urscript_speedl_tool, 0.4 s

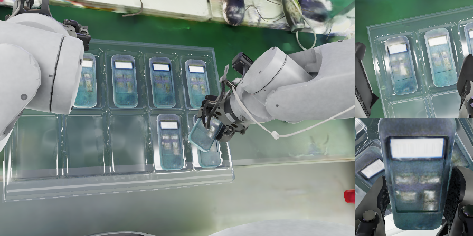R 295 625 232, -2 100 10, 87 6 -49, 54. L -31 498 317, 4 73 68, 100 0 -6, 77. Camera 704, 31 89 33, 94 -33 0

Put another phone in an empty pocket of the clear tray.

speedl(in_tool([-0.098, -0.102, 0.015, 0.00, 0.00, -0.41]), a=5) # right
rq_move(227) # right
speedl(in_tool([0.000, 0.000, 0.000, 0.00, 0.00, 0.00]), a=5) # left
rq_move(95) # left
